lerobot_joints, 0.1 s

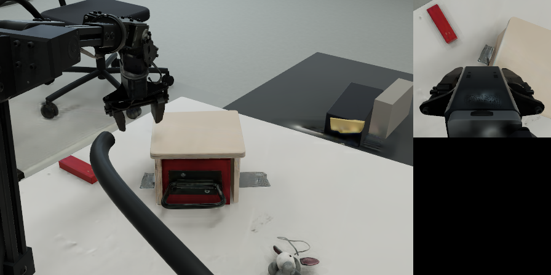R joints 22 5 10 10 57 -43, 329 157 154, 22 25 -94, 86 -50 7, 52. Camera -153 -352 512, 69 53 -49, 61 -79 0
{"j1.pos": 22.4, "j2.pos": 5.1, "j3.pos": 9.8, "j4.pos": 10.2, "j5.pos": 56.9, "j6.pos": -43.1, "grip.pos": 93}

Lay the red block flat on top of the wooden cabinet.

{"j1.pos": 32.4, "j2.pos": 15.5, "j3.pos": 1.6, "j4.pos": 5.7, "j5.pos": 61.4, "j6.pos": -43.1, "grip.pos": 94}
